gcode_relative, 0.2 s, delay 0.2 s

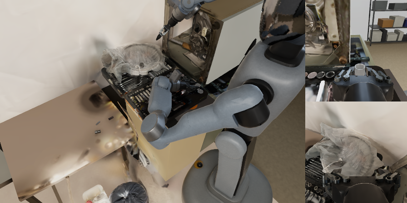R 656 -213 224, 54 9 -84, 14 -99 -1, 103. L 340 -174 20, -33 -82 -46, -93 38 -2, 33. Camera -38 734 941, 42 -52 -75, -78 -62 -1

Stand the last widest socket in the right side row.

T2 G91 G1 X0.5 Y0.9 Z-3.6 A-1.8 B0.8 C-0.3 S0.4
